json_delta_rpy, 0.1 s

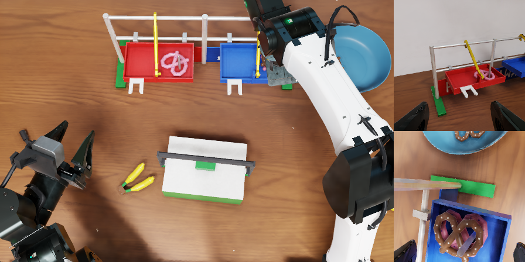R 455 -149 175, 38 -28 -88, -92 -12 -36, 76. L 257 257 239, 93 -36 -4, -36 -93 0, 51. Camera 28 32 901, 33 1 -94, 1 -100 -1

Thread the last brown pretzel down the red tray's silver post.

{"right": {"position": {"x": -2.9, "y": -6.9, "z": 1.3}, "rotation": {"roll": -0.7, "pitch": 1.6, "yaw": 3.1}, "grip": 0.82}, "left": {"grip": 0.57}}
